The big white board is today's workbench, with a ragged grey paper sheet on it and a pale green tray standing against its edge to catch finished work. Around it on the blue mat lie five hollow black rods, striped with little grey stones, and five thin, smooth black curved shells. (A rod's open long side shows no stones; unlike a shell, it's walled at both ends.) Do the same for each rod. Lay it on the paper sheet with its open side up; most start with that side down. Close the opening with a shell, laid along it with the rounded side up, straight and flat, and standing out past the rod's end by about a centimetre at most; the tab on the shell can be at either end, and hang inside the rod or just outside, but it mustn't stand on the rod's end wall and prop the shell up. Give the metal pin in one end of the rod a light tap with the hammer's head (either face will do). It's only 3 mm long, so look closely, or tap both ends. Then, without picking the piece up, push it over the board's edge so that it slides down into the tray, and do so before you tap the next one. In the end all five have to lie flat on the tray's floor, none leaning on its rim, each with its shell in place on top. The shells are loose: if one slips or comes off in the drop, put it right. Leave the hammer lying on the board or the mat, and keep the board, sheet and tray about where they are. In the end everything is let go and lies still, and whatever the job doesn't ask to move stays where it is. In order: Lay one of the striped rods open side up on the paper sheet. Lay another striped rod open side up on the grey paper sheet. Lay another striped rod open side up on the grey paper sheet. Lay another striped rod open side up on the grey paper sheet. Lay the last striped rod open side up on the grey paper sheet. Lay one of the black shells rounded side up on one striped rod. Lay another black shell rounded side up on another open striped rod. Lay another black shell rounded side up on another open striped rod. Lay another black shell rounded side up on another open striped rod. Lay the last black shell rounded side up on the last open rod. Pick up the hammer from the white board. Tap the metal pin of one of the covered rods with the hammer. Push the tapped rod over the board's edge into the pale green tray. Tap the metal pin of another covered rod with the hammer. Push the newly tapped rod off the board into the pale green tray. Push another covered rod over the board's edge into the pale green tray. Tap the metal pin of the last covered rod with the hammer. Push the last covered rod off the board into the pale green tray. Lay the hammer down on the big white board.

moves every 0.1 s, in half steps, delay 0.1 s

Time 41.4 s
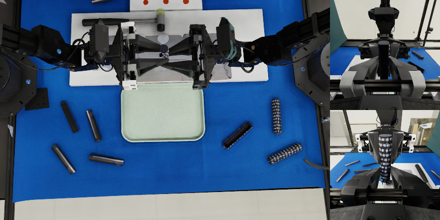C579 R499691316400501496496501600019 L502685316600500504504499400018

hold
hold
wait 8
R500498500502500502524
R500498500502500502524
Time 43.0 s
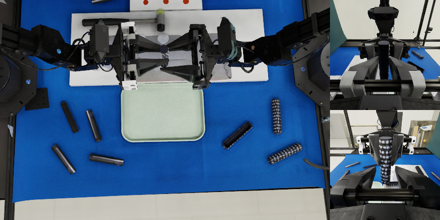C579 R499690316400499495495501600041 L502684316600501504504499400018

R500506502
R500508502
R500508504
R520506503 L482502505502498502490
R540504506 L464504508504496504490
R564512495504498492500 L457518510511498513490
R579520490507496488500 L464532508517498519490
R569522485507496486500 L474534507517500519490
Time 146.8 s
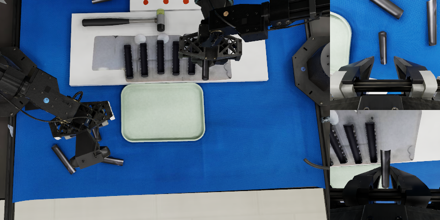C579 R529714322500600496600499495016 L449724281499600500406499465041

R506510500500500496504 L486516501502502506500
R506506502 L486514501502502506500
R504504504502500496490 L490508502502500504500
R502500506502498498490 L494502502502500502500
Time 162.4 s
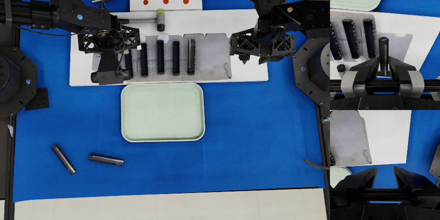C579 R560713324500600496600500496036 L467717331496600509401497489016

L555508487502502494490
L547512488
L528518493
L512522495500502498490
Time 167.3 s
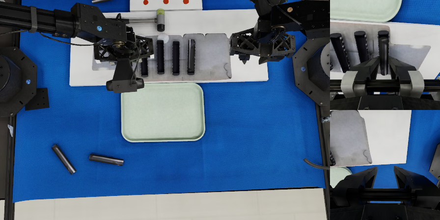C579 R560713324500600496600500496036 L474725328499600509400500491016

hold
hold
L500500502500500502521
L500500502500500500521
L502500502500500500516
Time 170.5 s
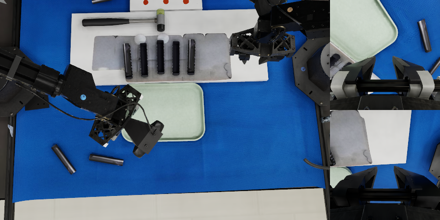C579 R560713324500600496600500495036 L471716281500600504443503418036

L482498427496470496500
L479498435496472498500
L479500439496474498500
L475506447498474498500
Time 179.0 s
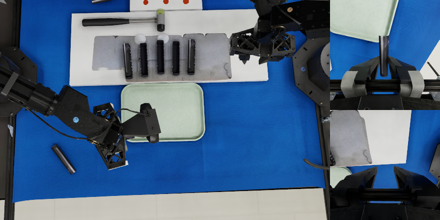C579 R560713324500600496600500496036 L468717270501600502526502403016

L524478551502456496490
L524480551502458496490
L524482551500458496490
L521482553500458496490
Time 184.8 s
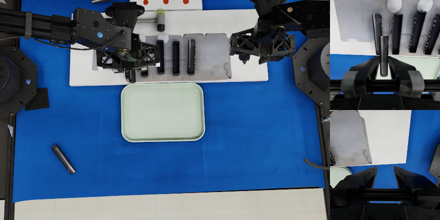C579 R560713324500600496600500496036 L479715319498600508600501506016

L536502548502500496490
L534506544
L534508540
L528514533
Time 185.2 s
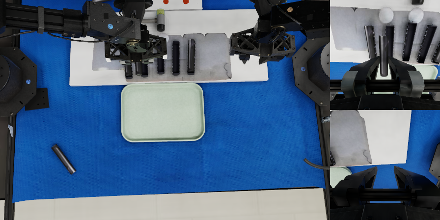C579 R560713324500600496600500496036 L483717325498600508600502506016

L523516531
L511522519
L502524510
L496522508500498500490
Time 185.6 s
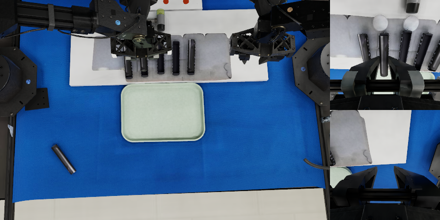C579 R560713324500600496600500495036 L486721328499600508600501506016

L494522506
L494520506
L498516506
L498514506
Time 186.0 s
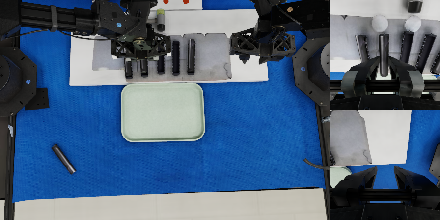C579 R560713324500600496600500495036 L486724328499600508600501506016

L496516506
L496510506
L496508506
L500502504
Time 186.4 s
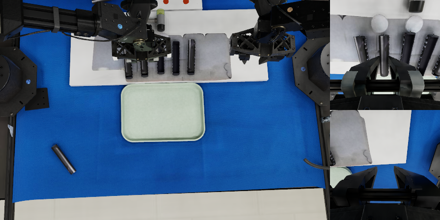C579 R560713324500600496600500495036 L486725328499600508600501505016

L502498500500502500490
L504498500
L504498500
L504496500
L504496500
L504496500
L504498500
L504496500
L504496500
L504496500
L504498500
L504496500
L506496500
L504496502
L504496500
L504496500
L504496500
L504498500
L506498500
L504496500
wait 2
L504498500500500498521
L502498502500498498521
L502498502500500500516
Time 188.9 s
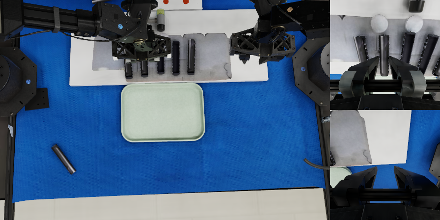C579 R560713324500600496600500496036 L486726328499600508600501505027

hold
hold
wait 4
L502476504500502498500
L504452508500504496500
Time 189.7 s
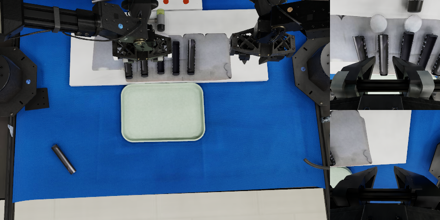C579 R560713324500600496600500496036 L486725328499600508600501505036

L499438530500516496500
L492436550498526498500
L485454563498532502500
L481468567498536502500
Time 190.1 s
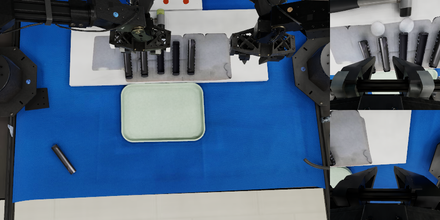C579 R560713324500600496600500496036 L486718331500600507600501493036

L475484565498538504500
L467492560496536504500
L467492560498536502500
L469494561498538502500
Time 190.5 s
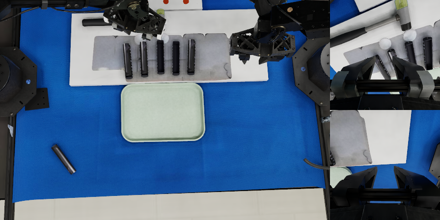C579 R560713324500600496600500496036 L481715344498600505594504466036

L467496558498538502500
L465498558496538502500
L463498556496538500500
L463498556496536500500
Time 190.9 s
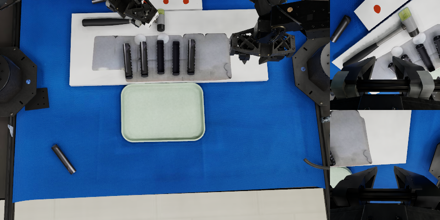C579 R560713324500600496600500496036 L477715355498600504581504442036

L461498556498536500500
L459500554498538500500
L458500550498538500500
L456502550498536500500
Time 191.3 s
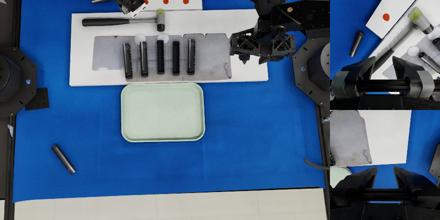C579 R560713324500600496600500496036 L472715363499600503566503425036

L458508544496534500500
L458516540496532502500
L458518534496528502500
L460518532496526502500
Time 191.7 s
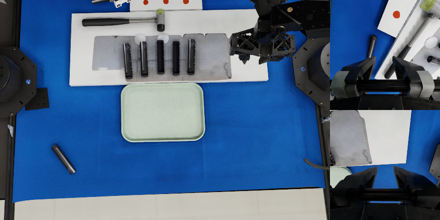C579 R560713324500600496600500496036 L465716373499600502543502410036

L465520528496524502500
L467524524496522502500
L471528519496516500500
L475532511496512502500
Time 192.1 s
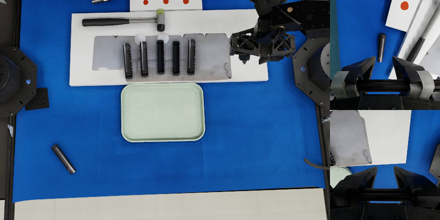C579 R560713324500600496600500496036 L460718379499600501527501404036

L482524503498506502500
L486524499
L486524499498502500500
L486524499
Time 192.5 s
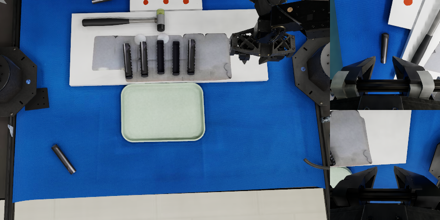C579 R560713324500600496600500496036 L459720380500600501523501403036

L488522497
L490522498
L490518496
L490514496
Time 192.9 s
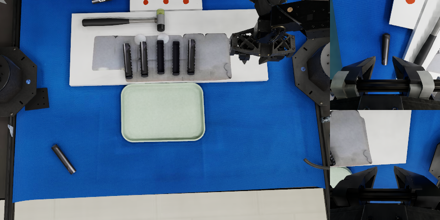C579 R560713324500600496600500496036 L458723381500600501521501402036

L494506496
L498504494
L498504494
L498504496
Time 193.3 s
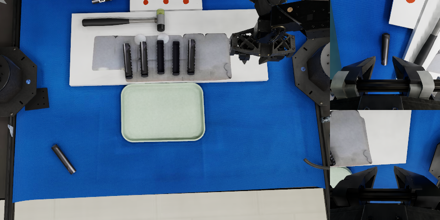C579 R560713324500600496600500496036 L458723381499600500521500402036

hold
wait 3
L494516498500504500506
L488526499500506500506
L484538495498508502500
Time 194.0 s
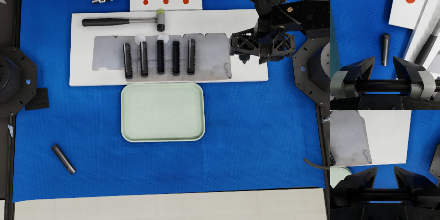C579 R560713324500600496600500496036 L458724381500600500521500402039

L482538493498506502500
L484536493
L488534493500502502500
L490524496
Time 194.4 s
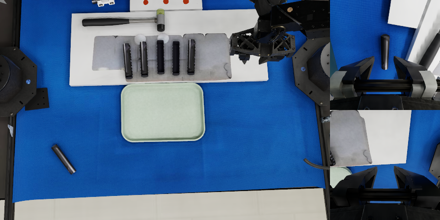C579 R560713324500600496600500496036 L457729380500600500518500402041

L490522494
L488522493
L488518493
L490518494
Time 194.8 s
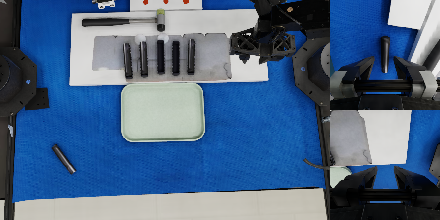C579 R560713324500600496600500496036 L457732380500600501517501402041

L490520494
L488516493
L490510494
L492506494498502502500
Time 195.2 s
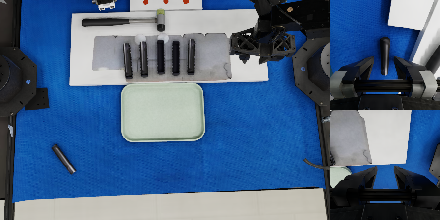C579 R560713324500600496600500496036 L457734380500600501517501402041

L498502492
L500502492
L498502496
hold
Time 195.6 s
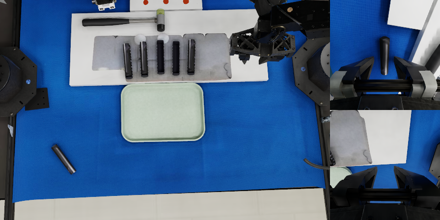C579 R560713324500600496600500496036 L457734380499600500517500401041

hold
L498500496
L500500494
L502500496
hold
L500502496
L500500496
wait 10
L500500500500500500468
L500502498500500500468
L498502500500500500480
L500500500500500498494
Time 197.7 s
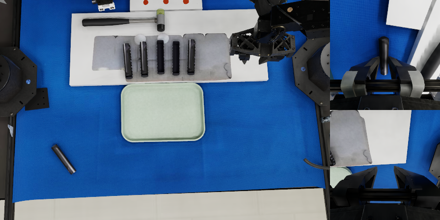C579 R560713324500600496600500496036 L457734380499600500516500401016

L498502500500500500494
L498502498498498500494
hold
hold
hold
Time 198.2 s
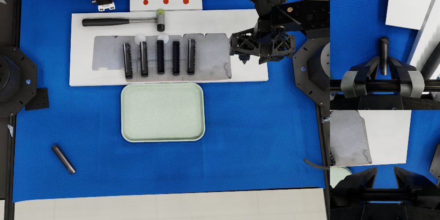C579 R560713324500600496600500496036 L457734380499600500516500401016

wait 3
L504474502502502498490
L512446507506506496490
L524422499506518496490
L537408490506530496490
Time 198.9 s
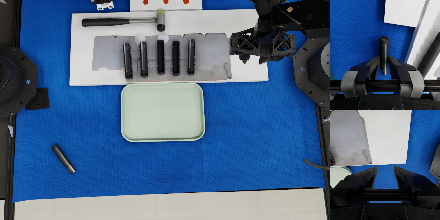C579 R560713324500600496600500496036 L457731379499600499514499401016

L543420480506540498490
L547434476506544498490
L547448476506544498490
L545456474506544498490
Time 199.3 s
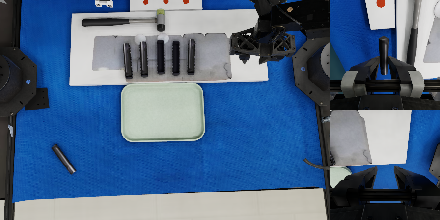C579 R560713324500600496600500496036 L461721375499600500494500400016

L543460472506544498490
L543464472506544496490
L543474470506544498490
L541484470504544500490
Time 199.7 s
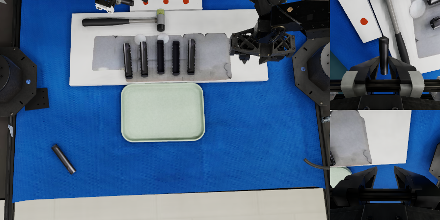C579 R560713324500600496600500496036 L468716368498600502464501407016

L542486468504544500490
L542488468504544500490
L540488468504544500490
L540488466504544500490
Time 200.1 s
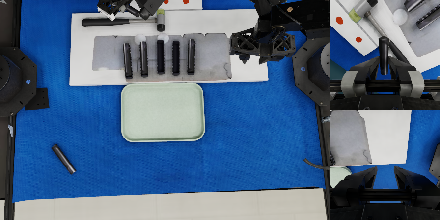C579 R560713324500600496600500496036 L473715363498600503443501418016

L540488464504544500490
L538488462504544500490
L536488462504544500490
L538486462504544500490
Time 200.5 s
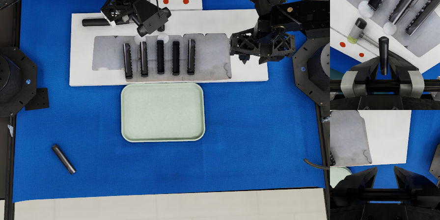C579 R560713324500600496600500496036 L479714355498600505420501440016

L536486460504544500490
L534484460504542500490
L532482458504542500490
L532480459504542500490
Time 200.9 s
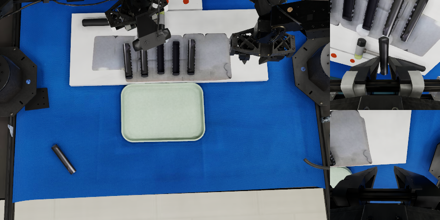C579 R560713324500600496600500496036 L483712348498600507407501463016

L530484461504540500490
L528486463504536498490
L520496467504530500490
L515506473502524500490
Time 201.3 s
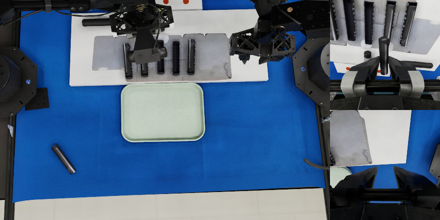C579 R560713324500600496600500496036 L487711341499600508401500486016

L513508481502518500490
L509512488502512500490
L506514492502508500490
L502516494502506500490
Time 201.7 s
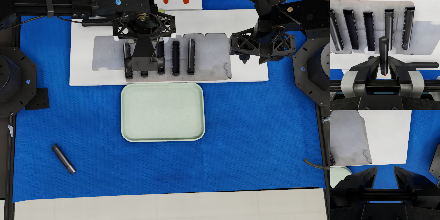C579 R560713324500600496600500496036 L489712338500600509400500496016

L500516494
L500518496
L500514496
L500508498
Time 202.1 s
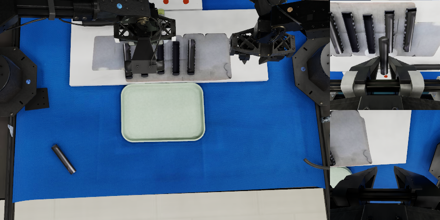C579 R560713324500600496600500496036 L489714337500600510400501498016

L500502496
L502500500498500502490
hold
hold
L506498502
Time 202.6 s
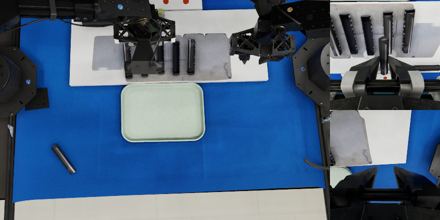C579 R560713324500600496600500496036 L488715337499600509400499498016

L508494504
L506496502
L506496502
L506496502
L506496502
L508496502
L506496502
L506496502
L506496502
L506496502
L506494502
L506494502
L506496502
L506496502
L506496502
L506496502
L504496502
L506496502
L506496502
L504498502
L504498500
L502498502
L502498502
hold
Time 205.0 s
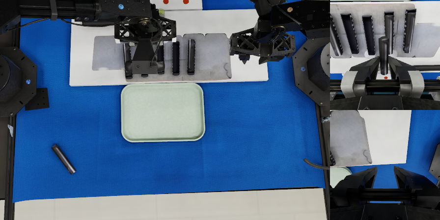C579 R560713324500600496600500496036 L489715337499600509400499498016

hold
L518498493
L535498488502500498490
L541504480
L543508472
L539514476
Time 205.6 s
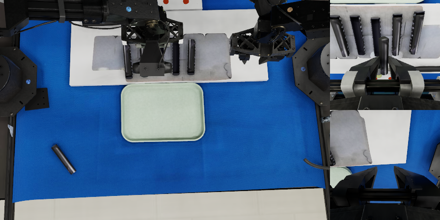C579 R560713324500600496600500496036 L494715335500600509400500498016

L535518480502500498490
L519524487
L504526490502500500490
L496526492
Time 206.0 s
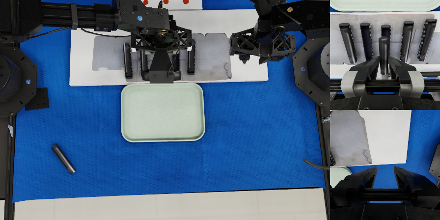C579 R560713324500600496600500496036 L499719332501600510400501498016

L492520496
L490520494
L490522494
L492522494
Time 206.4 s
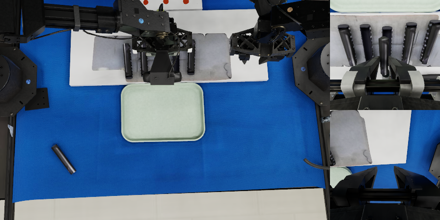C579 R560713324500600496600500496036 L499721332501599510400501498016

L490522494
L490522494
L492518494
L492512494
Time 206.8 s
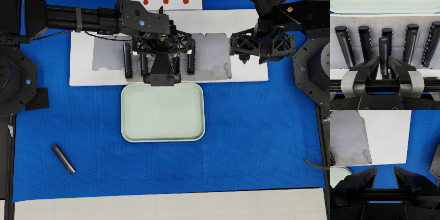C579 R560713324500600496600500496036 L499723332501599510400501498016

L492508494
L492504496498500504490
L492504496
L494502496
L496502498
